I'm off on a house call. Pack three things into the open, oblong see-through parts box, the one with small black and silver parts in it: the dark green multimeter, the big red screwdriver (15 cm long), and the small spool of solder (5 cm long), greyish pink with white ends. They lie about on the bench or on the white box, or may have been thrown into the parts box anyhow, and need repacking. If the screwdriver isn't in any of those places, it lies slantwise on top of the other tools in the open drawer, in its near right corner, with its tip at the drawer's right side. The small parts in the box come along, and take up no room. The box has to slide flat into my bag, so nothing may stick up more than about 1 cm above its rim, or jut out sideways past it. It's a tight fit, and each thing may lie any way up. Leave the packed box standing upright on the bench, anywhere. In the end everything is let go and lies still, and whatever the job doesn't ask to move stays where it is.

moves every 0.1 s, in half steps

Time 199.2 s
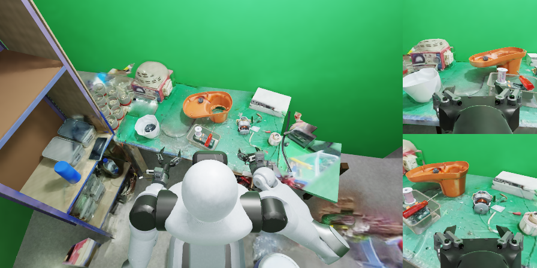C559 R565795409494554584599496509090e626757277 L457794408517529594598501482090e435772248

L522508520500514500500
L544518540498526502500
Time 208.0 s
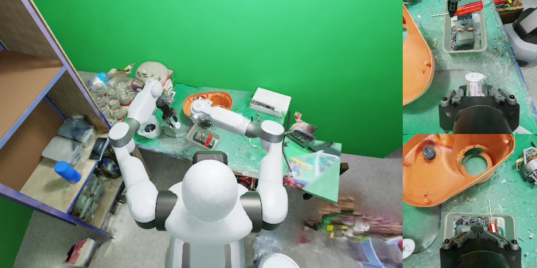C559 R506803443513596525588500453000e577724384 L458804456526596487451501413039e415720378

R522504504496508498500 L490496505
R526502504498506498500 L494498505
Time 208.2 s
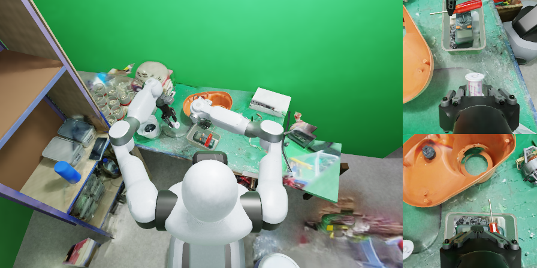C559 R505803443513596524588500453000e577724384 L457804456524596487450501413039e415719378

R524502502500506496500 L500498504
R524502502500506496500 L500496504
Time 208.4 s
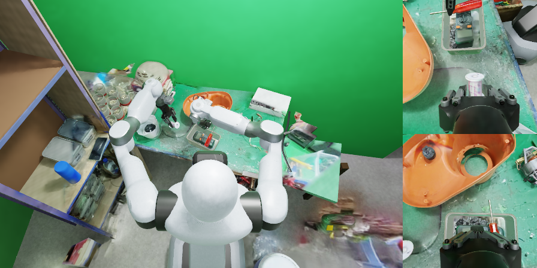C559 R506803443513596524588500452000e577724384 L457804456524596487450501413039e415719378

R524502502498506498500 L500496502
R518502500
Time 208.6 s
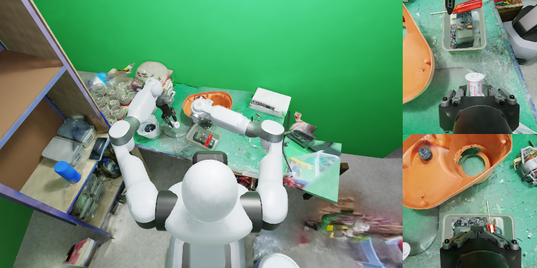C559 R507803443514596523587499451000e578724384 L457804457524596487450501413039e415718378

R512500501
R506500501
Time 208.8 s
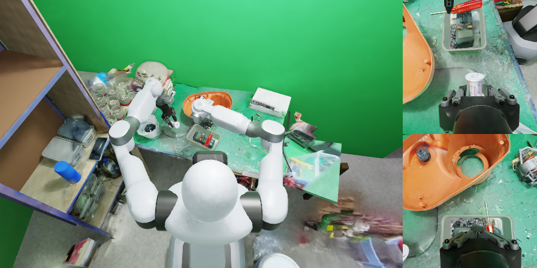C559 R508803443514596523587499451000e578724384 L457804457524596487450501413039e415718378

hold
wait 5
R504530502
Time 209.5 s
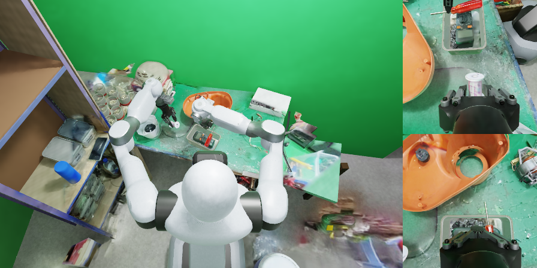C559 R509803444514596523587499450000e578724384 L457804457524596487450501413039e415718378

R508558501
R508564497
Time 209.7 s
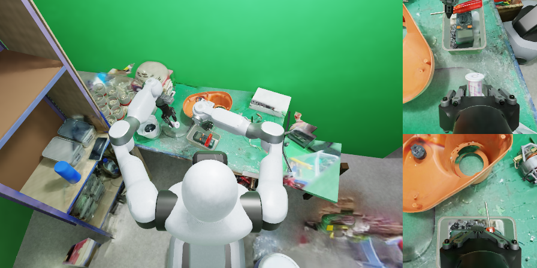C559 R509808444514596524587499450000e578726383 L457804457524596487450501413039e415718378

R504550498
R500538500
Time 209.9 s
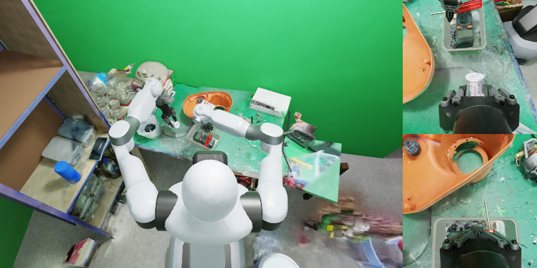C559 R510814444514596523587499450000e578729383 L457804457524596487450501413039e415718378

R498536496
R493520491
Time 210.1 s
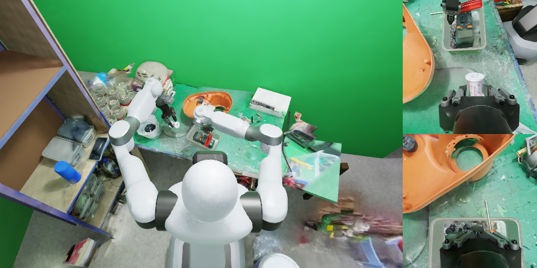C559 R510817444515596523587499450000e578730382 L457804457524596487450501413039e415718378

R489508485
R486502483
